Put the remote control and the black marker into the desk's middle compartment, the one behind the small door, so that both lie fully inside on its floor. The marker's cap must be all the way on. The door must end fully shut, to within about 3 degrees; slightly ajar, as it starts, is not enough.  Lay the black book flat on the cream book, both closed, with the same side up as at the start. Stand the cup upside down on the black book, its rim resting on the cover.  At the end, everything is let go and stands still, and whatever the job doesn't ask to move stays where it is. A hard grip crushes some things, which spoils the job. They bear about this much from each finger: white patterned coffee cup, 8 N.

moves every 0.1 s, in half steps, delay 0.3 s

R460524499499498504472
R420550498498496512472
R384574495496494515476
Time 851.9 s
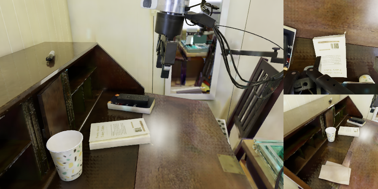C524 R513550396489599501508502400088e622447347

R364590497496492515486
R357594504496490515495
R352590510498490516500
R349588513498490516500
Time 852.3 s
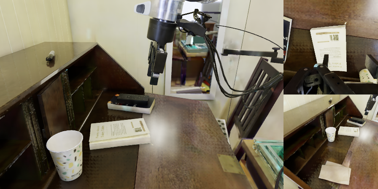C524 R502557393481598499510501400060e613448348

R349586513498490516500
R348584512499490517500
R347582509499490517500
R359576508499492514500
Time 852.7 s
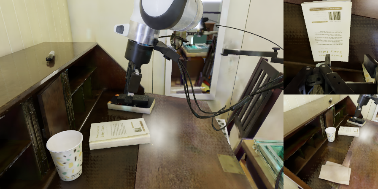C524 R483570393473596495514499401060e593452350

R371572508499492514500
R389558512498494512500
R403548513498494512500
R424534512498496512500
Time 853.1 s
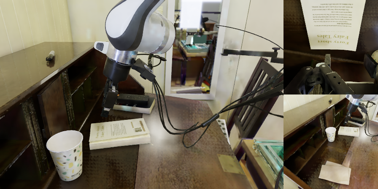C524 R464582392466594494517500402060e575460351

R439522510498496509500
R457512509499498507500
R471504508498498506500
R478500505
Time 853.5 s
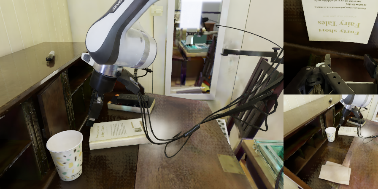C524 R454589393463592493519500402060e566466353

R483498505
R486498504
R486498504
R489500504
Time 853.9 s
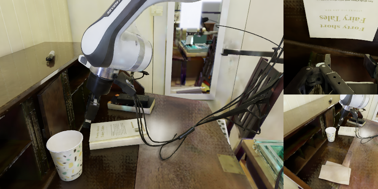C524 R452589393462592492519500402060e564468354

R492500504
R494502501
hold
hold
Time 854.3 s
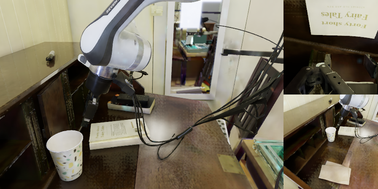C524 R451589394460591492520500402060e564468354

hold
hold
hold
hold
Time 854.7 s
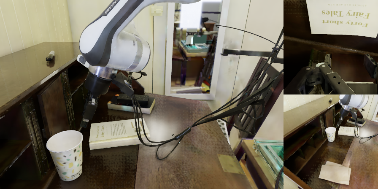C524 R450590394460591491520499402060e562470355

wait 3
R492526497
R482554494
R481574495501498498500
R483588499
R492578507
R503562510
R528536517505500491500
R549516518506500479500
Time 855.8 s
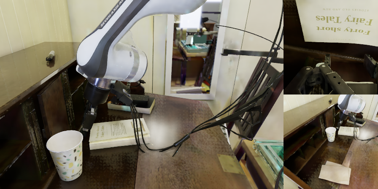C524 R449600392462592491521499402060e559474356

R568504521508500471500
R586504520510500462500
R592502516507502465500
R593498512506502469500
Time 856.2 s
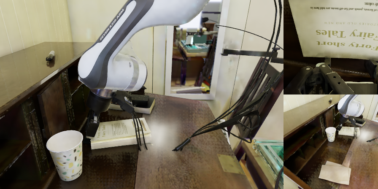C524 R453605394467594492521500402060e557476356

R592496509505502478500
R591494508502502484500
R583492505502502488500
R573490502501502493500
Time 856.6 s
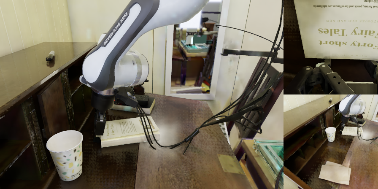C524 R461606397479598496522500402060e557475353

R558490498501502493500
R545490498
R535490497
R532490498
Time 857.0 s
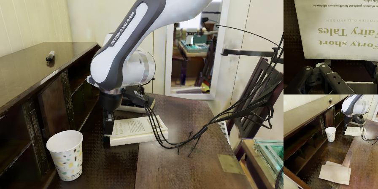C524 R467607398481598496520499402060e559473353

R530490498
R530490498
R527490498
R520492498
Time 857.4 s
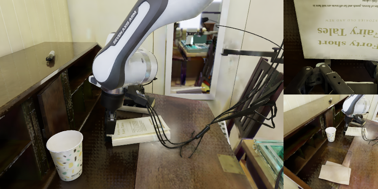C524 R468607398482598496521499402060e560472353

R511494496
R502498497
hold
R496504499
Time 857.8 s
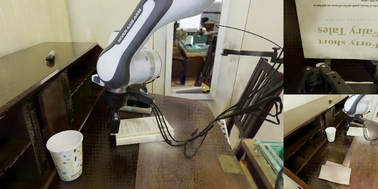C524 R472605398483599496521500402060e562470353

R493502502
R493502502
R493502502
R493502502
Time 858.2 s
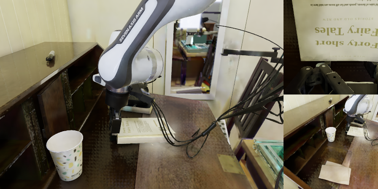C524 R473605398484599496520500402060e562469352

R493502502
R493502502
R493502502
R486498502
R480494499
R481452495499496502500
R485412493498494503500
R483412466490478513500
R482422439483462522500
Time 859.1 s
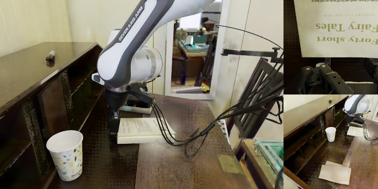C524 R471604398483598497521500402060e563469352

R482452417475446531492
R483480405471438536492
R486496405471436536495
R484500408473436537500
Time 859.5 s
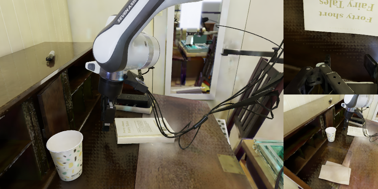C524 R465593392476596489534498406058e566466353

R480498413475440539500
R476498420476444537500
R475502435480452532500
R472504445482458529500
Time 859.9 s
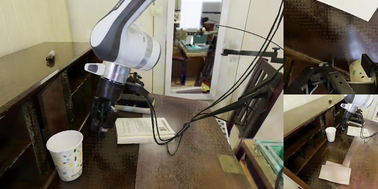C524 R462593378467588467562494422052e568465357

R473504460484468523500
R475502470488478518500
R480500484492486514500
R482498491494492511500
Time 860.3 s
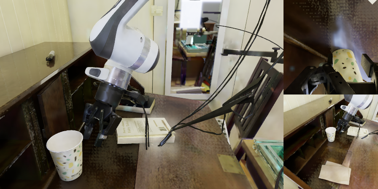C524 R461593369465581452579497438052e568467360

R485498493494496508500
R488498496494498508500
R490498497495498506500
R490498497495498506500
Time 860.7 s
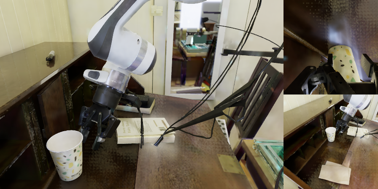C524 R460593367466579449582499443052e566468362

R491500498496500505500
R493500499
hold
hold
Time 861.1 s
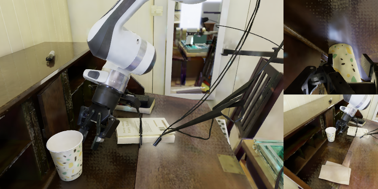C524 R459593367464577448582499443052e566469362

hold
hold
hold
hold
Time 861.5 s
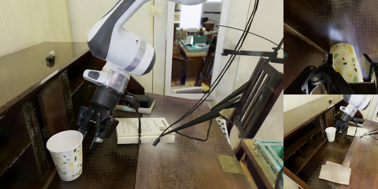C524 R458593367464577447582500443052e565470363

R495522491
R489544481
R481560472
R475570470
R471556472
R470536474
R477518471
R484508469
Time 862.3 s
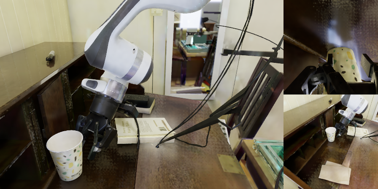C524 R457601362464576445582498444052e562473363

R492504458
R497504449
R505506445506502499500
R511508445506502499500
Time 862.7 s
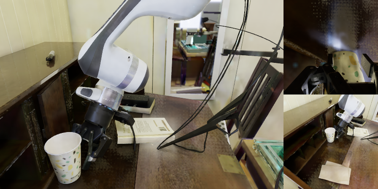C524 R454602356464575445583498444052e560475362

R515508458507502498500
R515506471507502498500
R516502487507502498500
R515500497507504498500
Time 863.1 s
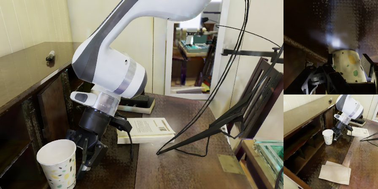C524 R452603348464575444583498444052e559475360

R514500501507504498500
R513500503507504498500
R513498503507504498500
R513498503507504498500
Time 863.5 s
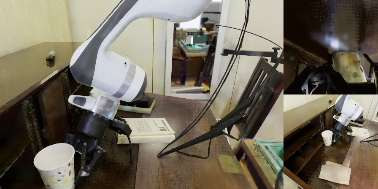C524 R453603346464575444583498444052e559475359

R513498500506502499500
R511494499
R508494499
R506494502
R503498502
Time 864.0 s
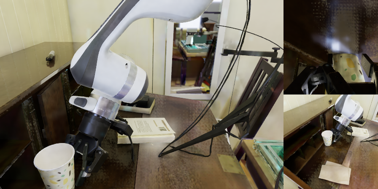C524 R454604346464576446583500444052e559474359

hold
R499502504
R498504503
R499502502
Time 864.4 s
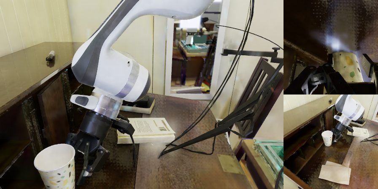C524 R455603345464577447582500443052e560473358

hold
hold
hold
hold
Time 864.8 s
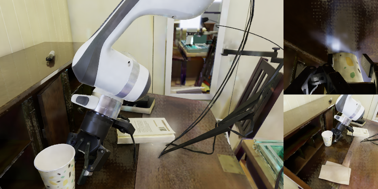C524 R455603346464577447582500443052e561472358

hold
R507496513
R518490529
R531454548500502500500
R544416560500502497500
R545392556503520492500
R545384546510538485500
R539398525512552479536
R534416512517558475536
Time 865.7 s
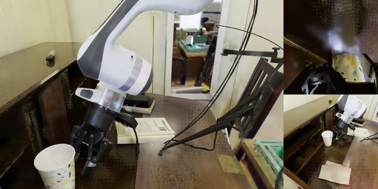C524 R457597355462577449580500439052e565469357

R526432505518562474532
R522440507520566475523
R514442514516568480514
R508444519514570486505
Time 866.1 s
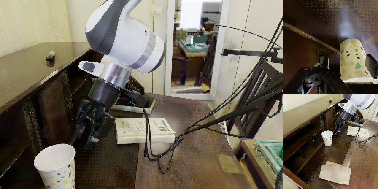C524 R459582358458584465559496419074e575460352

R499444524511572493500
R490448525510572500500
R480452525507572508500
R473454525506570515500
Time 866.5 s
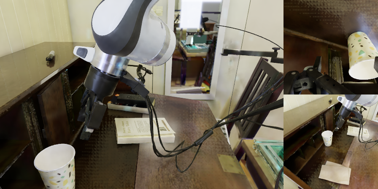C524 R459574360458590487527498404088e580456346

R469460524504566521500
R465462521503564522500
R468470518501554521500
R469478514502546520500
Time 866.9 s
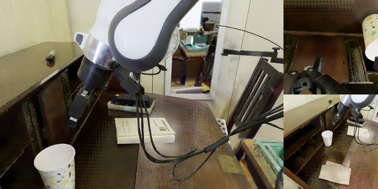C524 R454567365452588507490502401088e582455342

R471488510503534515500
R473494509504524511500
R475498506505514507500
R477498507505506504500
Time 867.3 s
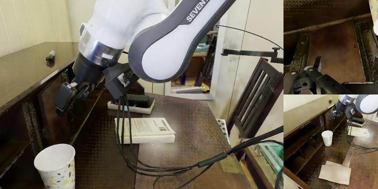C524 R452562367448583520464499407088e583455339

R478500505506500502500
R481500505506498502500
R483502505507498501500
R485502503507498501500
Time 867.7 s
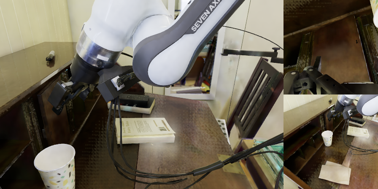C524 R451561367447582523457498410088e582455337

R486502502506498499500
R489502501
R493502499
hold
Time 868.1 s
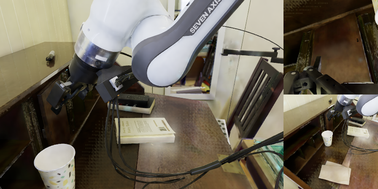C524 R449561368447581524458499409088e581455336

hold
hold
R504498498
R504498498
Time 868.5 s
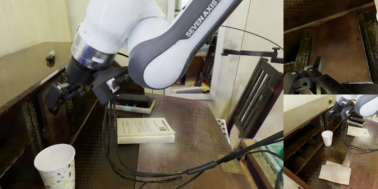C524 R448562368447581525458501409088e580456336

R504498498
R504498498
R504498498
hold
R503498500
R504498501
R504498501
R503498500
R504498498
hold
R504500498
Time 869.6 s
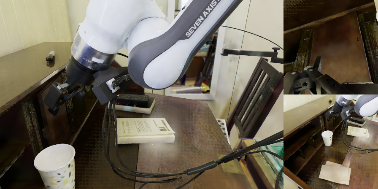C524 R448562368447581525458500409088e580456336

R504502501
R506502499
R506504499
R490502500
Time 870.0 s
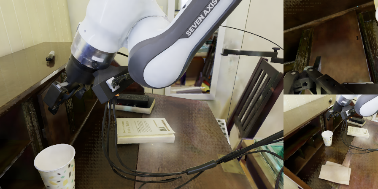C524 R448561368447581525458500409088e580456336

R474500500
R460496502
R446494503
R451498510
R456504516
R466512527
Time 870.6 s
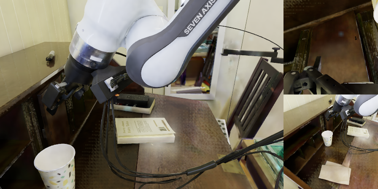C524 R446560367447581524458499409088e579456337

R471514536
R475514531
R477512523
R479512511
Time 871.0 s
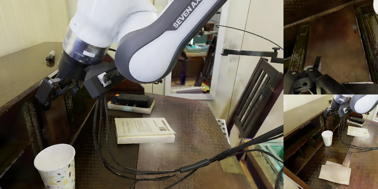C524 R444559369447581524458499409088e578457337

R479512504
R479512504
R482512504
R496510505
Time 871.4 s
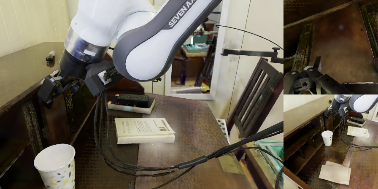C524 R443560371447581524458499409088e577458338

R512506504
R532500505500502503500
R548494507500504503500
R565494508500508503500
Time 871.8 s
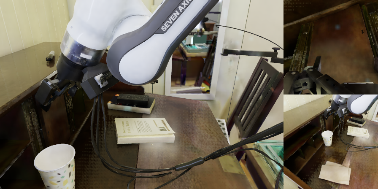C524 R442562371448582524458501409088e575459337

R579492504498510503500
R584490500496510505500
R586490501493510505500
R571492495492506504500
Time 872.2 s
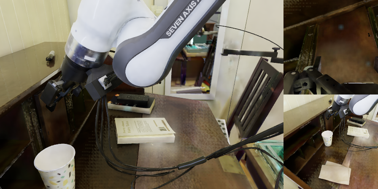C524 R446562375449581529456504411088e577458336

R562496493489504504500
R557496492490504503500
R551496481492502504500
R546496470492502504500
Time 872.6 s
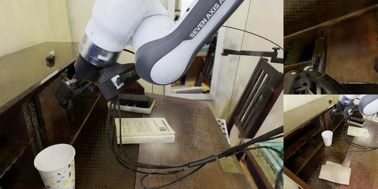C524 R453561377450581532452504413088e581455336

R543498462492500504500
R537500466490500503500
R535502469490500503500
R536502470490500503500
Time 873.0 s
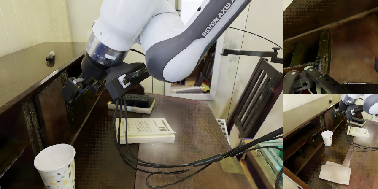C524 R456561376450580533451504413088e584454337

R536500470492500501500
R536500467492500501500
R535500472492500501500
R534502476490500500500
